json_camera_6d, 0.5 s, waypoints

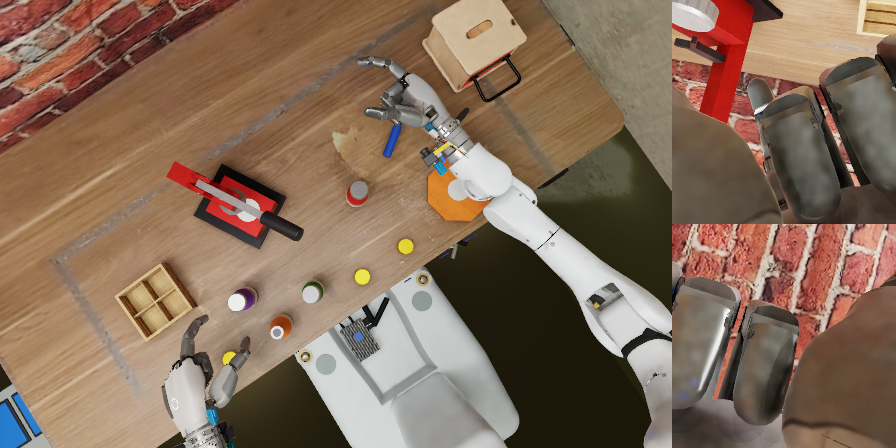R 50 -236 803, -99 9 -9, 12 89 -44, 95, tips -79 -107 231, -80 -222 230, -33 -144 134, -12 -146 130, 7 -153 122. L -202 202 809, 31 -51 80, -90 -44 7, 71, tips -64 124 220, -65 210 220, -24 149 122, -4 151 119, 16 156 110. Camera 979, 1 -7 -100
{"right": {"position": [0.050, -0.236, 0.803], "rotation": [-0.045, 0.448, 0.893, 0.122, 0.890, -0.440], "gripper": 0.095, "thumb": [-0.079, -0.107, 0.231], "index": [-0.080, -0.222, 0.230], "middle": [-0.033, -0.144, 0.134], "ring": [-0.012, -0.146, 0.130], "little": [0.007, -0.153, 0.122]}, "left": {"position": [-0.202, 0.202, 0.809], "rotation": [-0.321, 0.740, 0.591, -0.895, -0.440, 0.065], "gripper": 0.071, "thumb": [-0.064, 0.124, 0.220], "index": [-0.065, 0.210, 0.220], "middle": [-0.024, 0.149, 0.122], "ring": [-0.004, 0.151, 0.119], "little": [0.016, 0.156, 0.110]}}

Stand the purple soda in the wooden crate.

{"right": {"position": [0.050, -0.236, 0.803], "rotation": [-0.045, 0.448, 0.893, 0.122, 0.890, -0.440], "gripper": 0.095, "thumb": [-0.079, -0.107, 0.231], "index": [-0.080, -0.222, 0.230], "middle": [-0.033, -0.144, 0.134], "ring": [-0.012, -0.146, 0.130], "little": [0.007, -0.153, 0.122]}, "left": {"position": [-0.192, 0.219, 0.811], "rotation": [-0.380, 0.779, 0.499, -0.892, -0.452, 0.028], "gripper": 0.071, "thumb": [-0.064, 0.124, 0.220], "index": [-0.065, 0.210, 0.220], "middle": [-0.024, 0.149, 0.122], "ring": [-0.004, 0.151, 0.119], "little": [0.016, 0.156, 0.110]}}
